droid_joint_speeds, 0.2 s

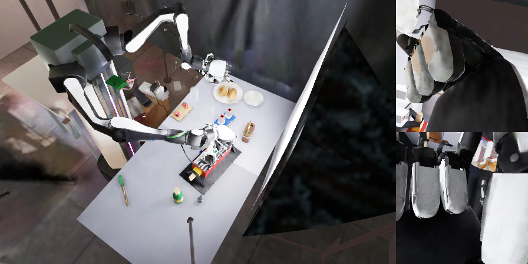R joints -8 -105 120 -119 40 38, 565 40 119, -37 20 -91, -53 -85 3, 16, tips 34 91 71, 35 48 75, 22 74 4, 40 70 -7, 51 71 -24. L joints 91 -43 50 119 84 -98, 390 455 100, 40 -17 -90, 91 20 37, 56, tips 33 -109 85, 35 -27 88, 20 -70 21, 33 -71 6, 48 -69 -7. Camera 799 -554 1161, -28 49 -83, 87 50 0

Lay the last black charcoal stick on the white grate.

[-0.08, -0.03, 0.03, 0.13, -0.03, -0.14, 1.00, 0.000, 0.000, 0.000, 0.000, 0.000, 0.000, 0.000, 0.000, 0.000, 0.000, 0.000, 0.000, 0.000, 0.000, 0.000, 0.00, 0.00, 0.00, 0.00, 0.00, 0.00, 0.38, 0.000, 0.000, 0.000, 0.000, 0.000, 0.000, 0.000, 0.000, 0.000, 0.000, 0.000, 0.000, 0.000, 0.000, 0.000]
